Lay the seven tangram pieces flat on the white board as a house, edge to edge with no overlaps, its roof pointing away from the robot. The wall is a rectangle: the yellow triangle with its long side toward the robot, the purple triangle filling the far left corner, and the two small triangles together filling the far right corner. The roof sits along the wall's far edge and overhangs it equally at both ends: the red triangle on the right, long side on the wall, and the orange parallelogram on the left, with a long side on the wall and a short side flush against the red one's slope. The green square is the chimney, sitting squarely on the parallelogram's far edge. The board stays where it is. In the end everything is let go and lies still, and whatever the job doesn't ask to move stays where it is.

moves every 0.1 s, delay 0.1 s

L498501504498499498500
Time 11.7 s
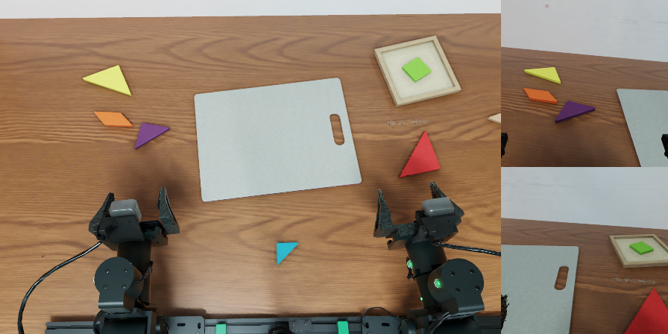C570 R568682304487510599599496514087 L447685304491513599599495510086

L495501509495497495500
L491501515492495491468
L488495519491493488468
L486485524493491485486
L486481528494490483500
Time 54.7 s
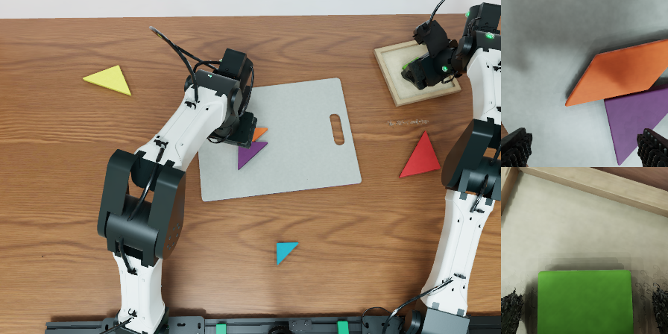C570 R597723393470584545583500556070 L484712346501599514598502481057

R501503497 L468478526508483499500
R501502497 L466480527508482500500
R501502498 L469482525507484500500
R501502498 L465486525506483500500
R501502498 L463490524505482500500
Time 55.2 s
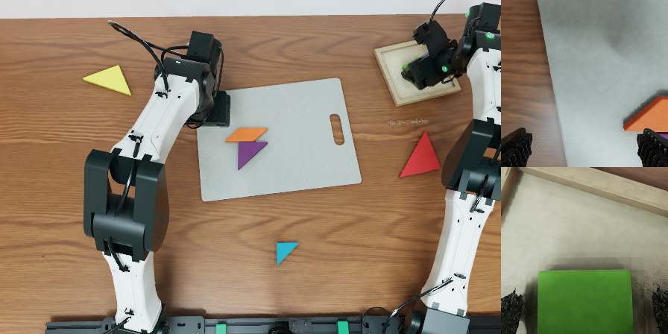C570 R597723393470584545583500556070 L472707354498598522600502502057

R501502499 L466495521504483501500
R501502499 L463498521504482501500
R501502499 L462499523504482501500
R501502499 L464498522504483501500
R501502499 L461499523504483501500
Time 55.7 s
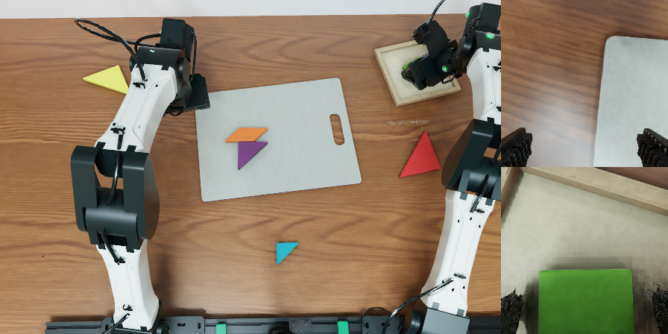C570 R597723393470584545583500556070 L459706362492596526597501524057

L460499524505482501500
L463500522504483501500
L460501522504483501500
L459501523505482501500
L460502521504483501500
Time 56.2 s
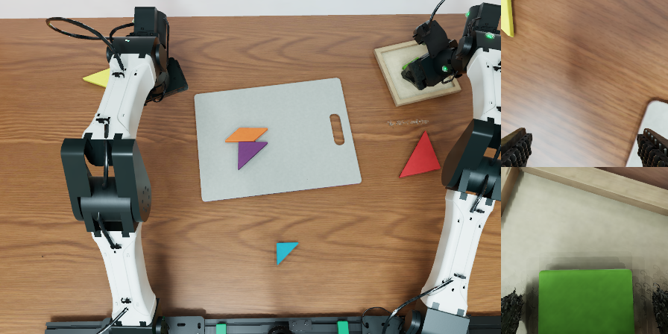C570 R597723393470584545583500556070 L445706371486595529590500543057

L459504520504483501500
L458505521504483501500
L459505520504483501500
L458506519504483501500
L461506517503484501500
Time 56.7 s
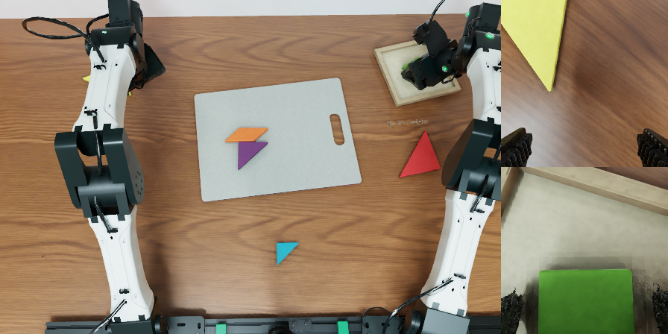C570 R597723393470584545583500556070 L432708380481593532581497559057

L465506515503486501500
L474504509502490501500
L479505506501492501500
L481506506501493501500
L481508506500493501500
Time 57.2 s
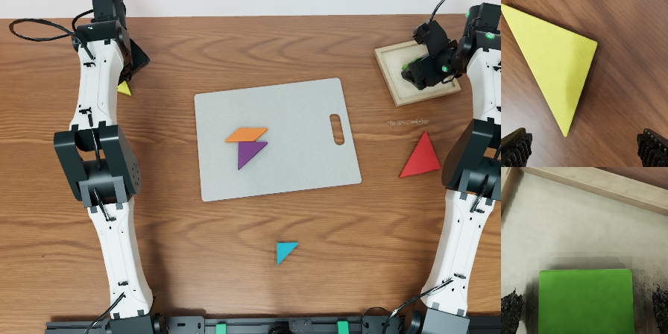C570 R597723393470584545583500556070 L423710386476592532572494569057

L481509503499493501500
L484509501499495501500
L488508499499496501500
L490508498499497501500
L491507498
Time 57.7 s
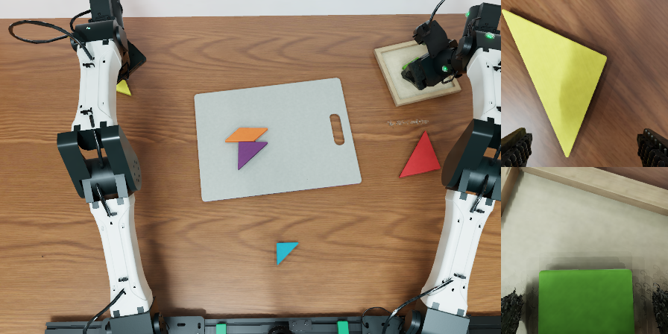C570 R597723393470584545583500556070 L420713386475592530569495572057

L491510498498498501500
L491513496497498501500
L492512496497498501500
L492508497498498501500
L492506497
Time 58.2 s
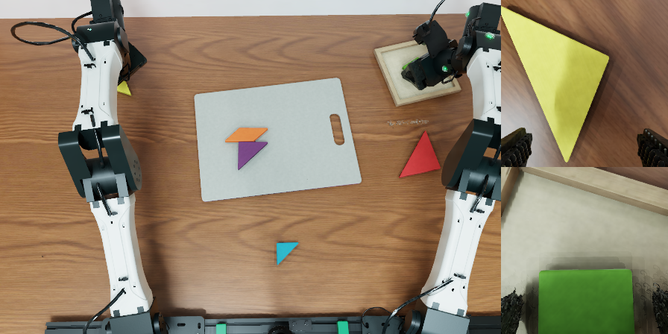C570 R597723393470584545583500556070 L420715386475592530568495573057

L492505497
L492505497
L492505497
L492505497
L494504498
L497503499
hold
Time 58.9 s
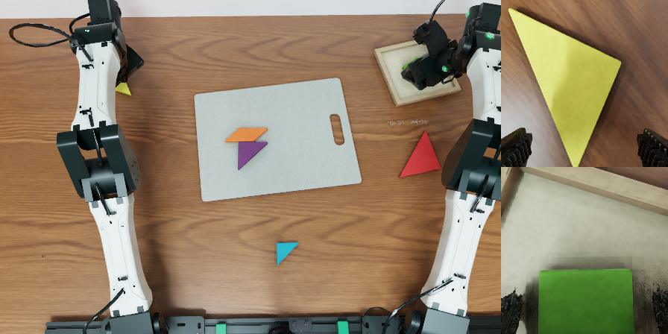C570 R597723393470584545583500556070 L418717386474592528567497574057

hold
L501497501
L501497501
L501497501
L501497501
L501497501
L501497501
L500497501
L501498501
hold
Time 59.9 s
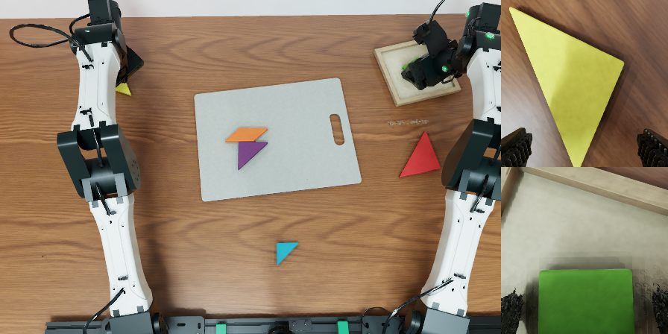C570 R597723393470584545583500556070 L418716386474592528567497574057

hold
hold
R500501499499501500468
R500501499499501500468
R501500500499500500485
R500500500499500500492
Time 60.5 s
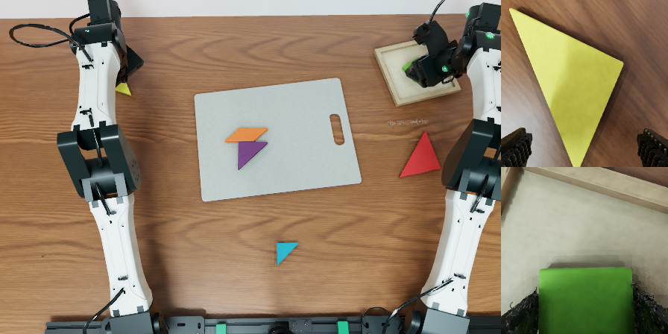C570 R597723392470585544583500556047 L418716386474592528567497574057

R500500502500500500492
R501500504501500500492
R501495505502500500490
R501490506504500499490
R502475509507500499490
